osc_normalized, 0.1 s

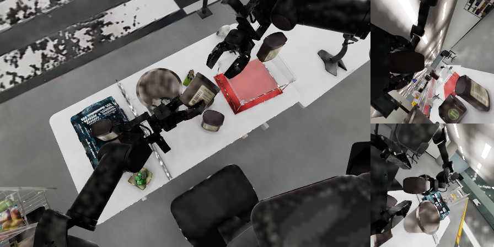R 451 -164 376, -27 87 -42, 82 -2 -57, 97. L 425 -86 333, -3 -100 -1, 82 -2 -58, 65. Camera 208 104 956, 25 -16 -95, -54 -84 0

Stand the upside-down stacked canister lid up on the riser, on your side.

[0.000, 0.000, 0.000, 0.000, 0.000, 0.000, -1.00, -0.007, -0.002, 0.000, -0.004, -0.001, -0.003, -0.03]
